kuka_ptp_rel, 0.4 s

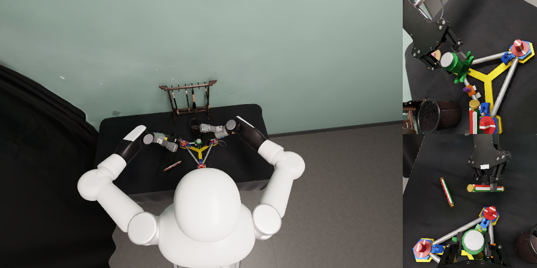R joints 83 35 -97 -71 56 9 52, 481 8 168, -4 79 -61, 100 5 0, 34. L joints -91 49 111 -77 -23 -22 -39, 511 137 145, 20 -65 -73, -76 37 -54, 13. Camera 0 -2 1267, 44 0 -90, -5 -100 -2

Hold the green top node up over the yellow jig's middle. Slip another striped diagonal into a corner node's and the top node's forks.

R: GRIP(0.0)
L: PTP_REL {A1 2.97, A2 3.35, A3 -1.55, A4 -7.15, A5 -9.38, A6 10.74, A7 6.13}
L: GRIP(0.0)
